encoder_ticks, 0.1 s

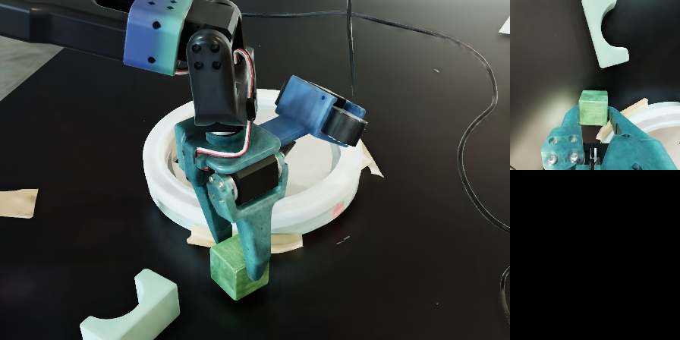R joints -10 28 -15 74 -42, 251 30 33, 4 -3 -100, -81 58 -5, 28. Camera 368 -316 373, -23 77 -60, 96 28 -2
1935,2361,1875,2884,1572,28

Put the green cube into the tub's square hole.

1866,2292,1836,3002,1562,12
